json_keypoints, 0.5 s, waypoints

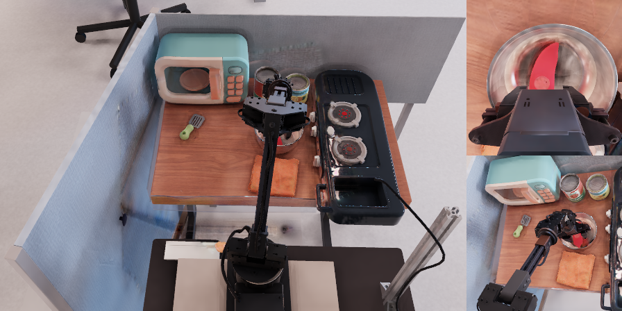R 352 -57 36, 0 -1 -100, 25 -97 1, 41. Camera -366 38 889, 61 1 -79, 1 -100 0
{"arm": {"points": [352.0, -56.7, 156.2, 344.3, -28.0, 36.0, 359.5, -86.9, 36.4]}}

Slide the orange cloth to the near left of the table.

{"arm": {"points": [342.9, -58.5, 192.7, 337.2, -28.4, 72.7, 345.5, -89.2, 72.7]}}
